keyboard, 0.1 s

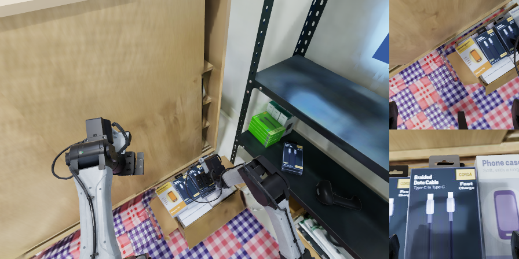R 39 946 526, -33 79 52, 84 1 54, 97. L -234 576 354, -1 90 44, 100 -1 4, 98. Camera 1264, -1 75 66, 100 2 0

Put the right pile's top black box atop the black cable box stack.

R> a2 f2 w1
